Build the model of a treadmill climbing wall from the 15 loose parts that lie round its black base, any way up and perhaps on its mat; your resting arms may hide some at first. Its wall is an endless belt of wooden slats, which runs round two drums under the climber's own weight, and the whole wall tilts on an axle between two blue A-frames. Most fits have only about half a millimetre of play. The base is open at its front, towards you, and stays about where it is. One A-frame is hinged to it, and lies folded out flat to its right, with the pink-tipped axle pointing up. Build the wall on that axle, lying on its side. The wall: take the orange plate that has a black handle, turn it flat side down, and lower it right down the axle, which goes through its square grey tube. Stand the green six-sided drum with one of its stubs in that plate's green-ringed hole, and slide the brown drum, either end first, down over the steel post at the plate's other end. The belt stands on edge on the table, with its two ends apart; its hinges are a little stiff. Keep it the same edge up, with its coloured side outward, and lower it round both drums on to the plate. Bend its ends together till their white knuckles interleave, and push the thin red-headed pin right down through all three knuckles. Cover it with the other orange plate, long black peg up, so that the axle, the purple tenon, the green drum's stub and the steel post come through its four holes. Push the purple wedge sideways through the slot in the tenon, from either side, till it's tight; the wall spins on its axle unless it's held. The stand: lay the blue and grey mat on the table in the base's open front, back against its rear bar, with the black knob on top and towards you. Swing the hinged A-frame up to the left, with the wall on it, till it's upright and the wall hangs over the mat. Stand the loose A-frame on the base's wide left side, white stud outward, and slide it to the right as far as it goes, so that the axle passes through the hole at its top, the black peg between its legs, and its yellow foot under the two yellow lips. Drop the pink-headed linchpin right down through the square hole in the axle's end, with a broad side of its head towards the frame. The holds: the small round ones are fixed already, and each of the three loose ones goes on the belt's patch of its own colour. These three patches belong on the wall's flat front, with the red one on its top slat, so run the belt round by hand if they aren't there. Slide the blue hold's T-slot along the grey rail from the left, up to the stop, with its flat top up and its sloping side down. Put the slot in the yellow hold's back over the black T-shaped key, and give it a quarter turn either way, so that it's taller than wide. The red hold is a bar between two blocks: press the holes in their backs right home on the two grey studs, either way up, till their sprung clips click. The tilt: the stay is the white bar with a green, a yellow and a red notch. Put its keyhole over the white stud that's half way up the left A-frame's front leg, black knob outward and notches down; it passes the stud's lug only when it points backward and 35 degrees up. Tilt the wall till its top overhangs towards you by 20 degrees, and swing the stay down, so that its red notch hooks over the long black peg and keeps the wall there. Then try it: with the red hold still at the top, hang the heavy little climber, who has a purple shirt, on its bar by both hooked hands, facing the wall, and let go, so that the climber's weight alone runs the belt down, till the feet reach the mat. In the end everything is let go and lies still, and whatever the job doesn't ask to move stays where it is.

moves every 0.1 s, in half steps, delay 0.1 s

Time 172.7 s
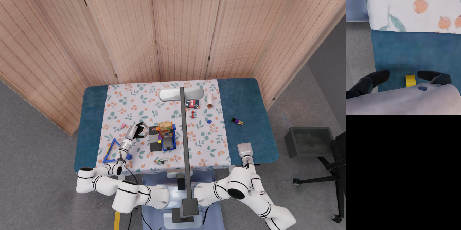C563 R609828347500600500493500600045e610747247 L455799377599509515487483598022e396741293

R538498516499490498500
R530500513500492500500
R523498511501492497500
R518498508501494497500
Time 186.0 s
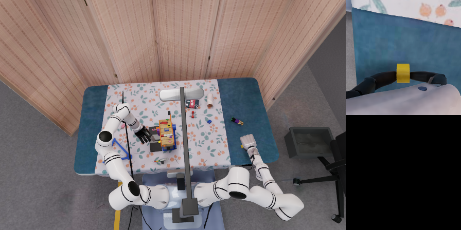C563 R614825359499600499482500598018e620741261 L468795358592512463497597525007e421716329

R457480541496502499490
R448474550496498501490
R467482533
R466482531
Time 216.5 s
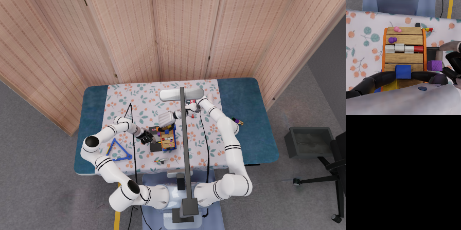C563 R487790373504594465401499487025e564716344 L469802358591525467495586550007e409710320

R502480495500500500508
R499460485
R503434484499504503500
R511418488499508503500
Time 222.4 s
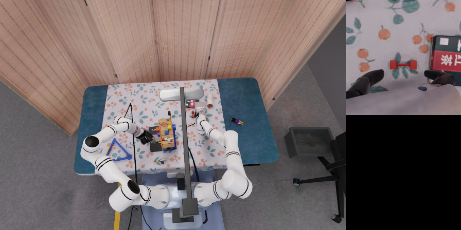C563 R536829424466594503509500600067e570749336 L469803358591525467495586550007e409710320

R484540497
R494522500501500497484
R497510499501500497484
R501502502500500500460
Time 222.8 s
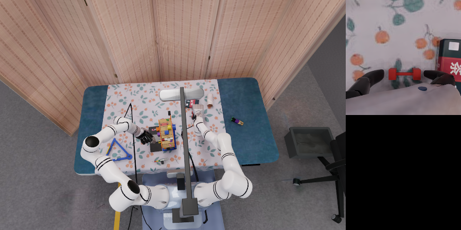C563 R534835424466594503509500600062e564752334 L469803358591525467495586550007e409710320

R500500500500500500460
R500500500500500500460
R500500500500500500460
R503500501500500500460
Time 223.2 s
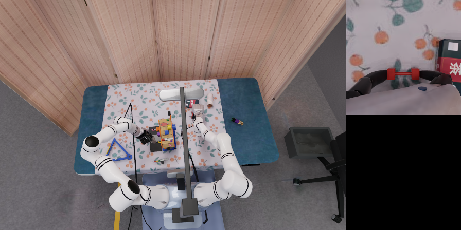C563 R534835424466594503509500600050e563752334 L469803358591525467495586550007e409710320

R500482500
R500466500
R503456503
R505456502
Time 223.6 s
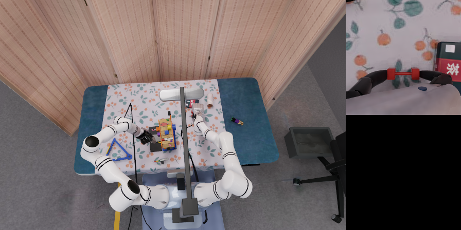C563 R533831424466594503508500600050e566750335 L469803358591525467495586550007e409710320

R503472501
R503490501
hold
hold
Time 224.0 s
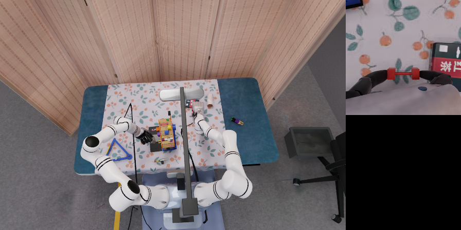C563 R534827424466594503509500600050e570748336 L469803358591525467495586550007e409710320

hold
R530496502500496500490
R560490502500492500490
R582488503501492497490
R551492501
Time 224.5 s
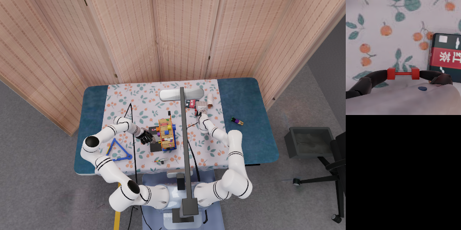C563 R541825424466594502505500600050e578747335 L469803358591525467495586550007e409710320

R539478490502482499490
R539460480504466499490
R539450478503464497490
R515452476503462497490
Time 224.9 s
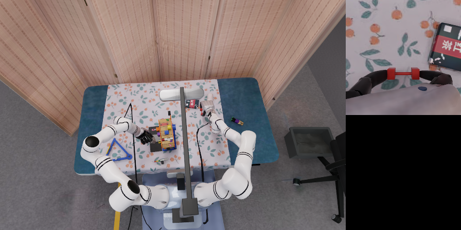C563 R550820422468595498489498599050e592741332 L469803358591525467495586550007e409710320

R485452471504460499490e549460483
R482454468503460497490e540458486
R471452468502462499490
R466452470504462499490
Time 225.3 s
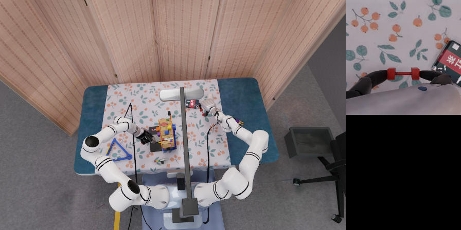C563 R548811416471595491461497592050e602732330 L469803358591525467495586550007e409710320

R461456469503460497490
R456456467503460497490
R454454466503460497490
R450456467504460499490
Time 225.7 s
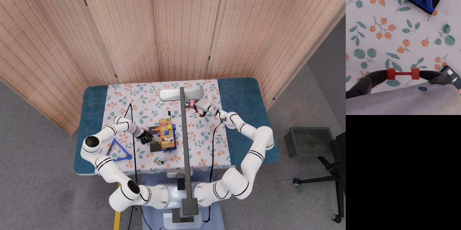C563 R540801409476596486437496578050e604721331 L469803358591525467495586550007e409710320

R446456466504460499490
R446458466503462497490
R444460469503462497490
R445464471503464497490
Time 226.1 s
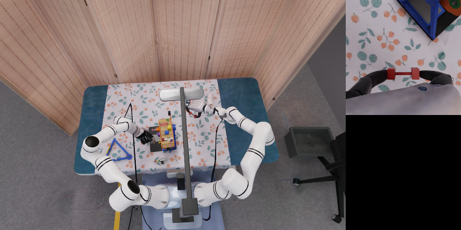C563 R528793402482597482418495557050e601713333 L469803358591525467495586550007e409710320

R464476481503476497490
R463476479503476497490
R453472474503470497490
R456474478502476499490
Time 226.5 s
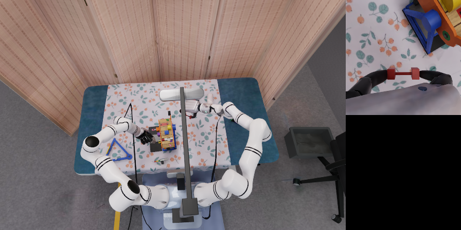C563 R519787397488597481408496539050e596709336 L469803358591525467495586550007e409710320

R457478479502476499490
R449480476501472497490
R449480476501474497490
R451482475501474497490
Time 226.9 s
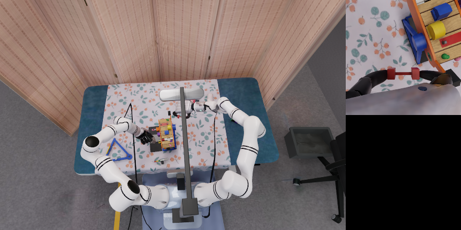C563 R510782393492598480402497521050e589707339 L469803358591525467495586550007e409710320

R444482473501472497490
R444484473502474499490
R443492476502476499490
R441496478501478497490
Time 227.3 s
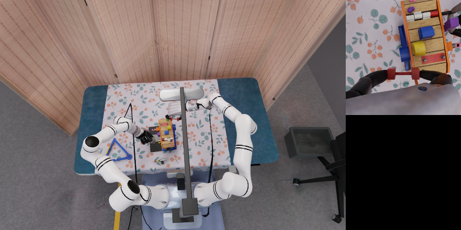C563 R499779388497598480400498504050e580706342 L469803358591525467495586550007e409710320

R443496478501480497490e442504510
R457498481502484499490
R478500491502492499490
R485512495499496498490
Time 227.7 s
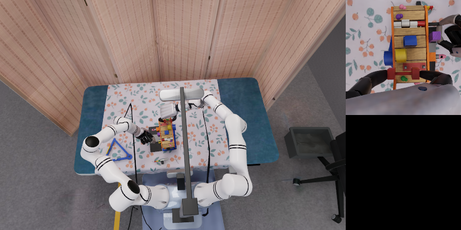C563 R489778384500598481400498491050e570708344 L469803358591525467495586550007e409710320

R485518499
R483520495500496500490
R486516496
R489512498
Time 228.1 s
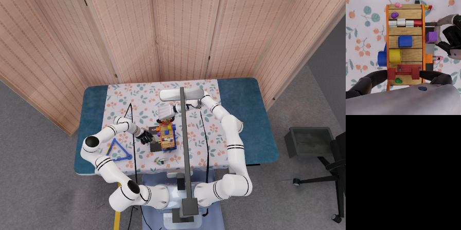C563 R486781384501598482401499489050e567711344 L469803358591525467495586550007e409710320

R489510498500496500490
R489512498
R489512498
R493508498
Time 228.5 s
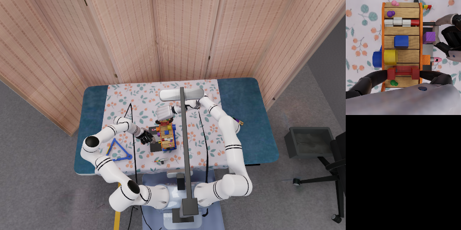C563 R484783384501598481401499488050e564713344 L469803358591525467495586550007e409710320

R497504499
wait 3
R497502499
R497506499
R498506501
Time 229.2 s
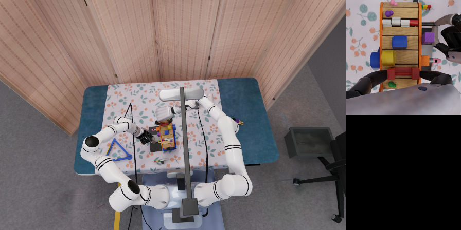C563 R484784383501598481401499487050e563714344 L469803358591525467495586550007e409710320

R498506501
R501506502
R500506500
R500506500
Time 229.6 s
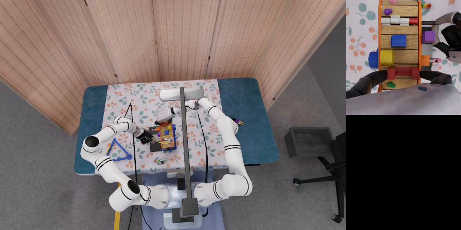C563 R483785384501598482401499488050e563715344 L469803358591525467495586550007e409710320

R500506500
R500508500
R500508500
R502508499
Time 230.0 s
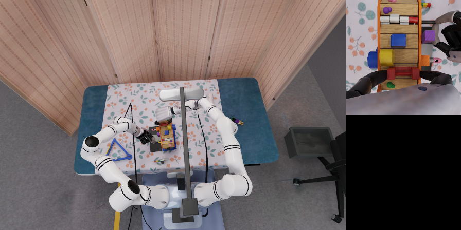C563 R483786384501598482401498488050e562716344 L469803358591525467495586550007e409710320

R500500500
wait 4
R500504500
R500506500
R500508500
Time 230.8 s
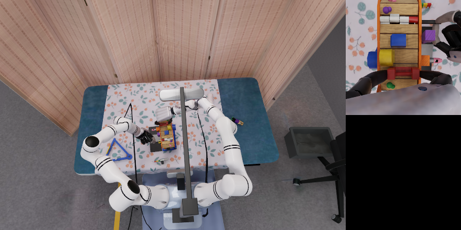C563 R483786384501598482401499488050e562716344 L469803358591525467495586550007e409710320

R501510502
R501510502
R500508500
R501510502
